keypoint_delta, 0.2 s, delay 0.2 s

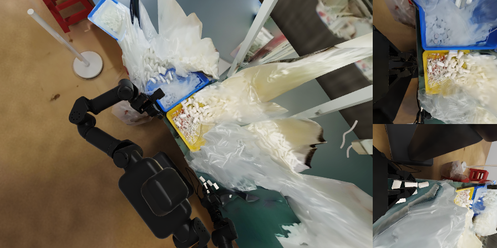R 128 1435 -188, -21 73 65, 82 -23 52, 13. L -150 1336 250, 44 87 -21, 48 -42 -77, 7. Camera 1458, 0 99 15, 100 0 0

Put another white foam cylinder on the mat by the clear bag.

R499485499488503492511496507 L500500500534470445465531556
